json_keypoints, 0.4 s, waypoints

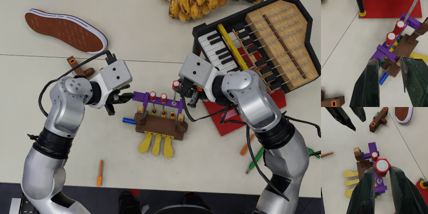R 355 -8 260, 29 70 -65, 92 -40 -1, 16. L 360 107 220, 29 -63 -72, -91 -42 0, 23. Camera 87 38 933, 31 0 -95, -2 -100 0
{"right": {"points": [320.0, -92.1, 338.5, 338.8, -0.9, 260.7, 371.9, -15.3, 260.2]}, "left": {"points": [325.0, 183.4, 306.1, 340.5, 98.4, 220.1, 379.7, 116.4, 220.1]}}

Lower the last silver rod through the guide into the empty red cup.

{"right": {"points": [320.3, -91.3, 286.8, 346.2, -4.1, 207.9, 364.5, -12.1, 207.6]}, "left": {"points": [325.0, 183.3, 306.3, 340.7, 98.5, 220.1, 379.5, 116.4, 220.2]}}
